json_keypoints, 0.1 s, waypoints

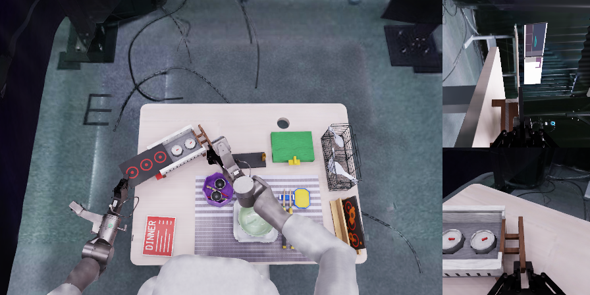R 535 2 47, 76 43 -48, 49 -87 0, 8. L 418 293 66, 97 -26 0, 0 -1 100, 6. Camera 74 -17 1281, 35 -1 -94, -1 -100 1
{"right": {"points": [443.8, -49.9, 105.1, 528.4, 14.1, 47.3, 542.2, -10.3, 47.2]}, "left": {"points": [301.8, 323.4, 66.4, 417.7, 292.4, 79.2, 417.8, 292.7, 53.2]}}

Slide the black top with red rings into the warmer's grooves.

{"right": {"points": [444.1, -49.5, 105.9, 530.6, 10.4, 47.3, 540.3, -7.0, 47.2]}, "left": {"points": [311.3, 302.1, 66.4, 427.6, 272.4, 76.2, 427.6, 272.6, 56.2]}}
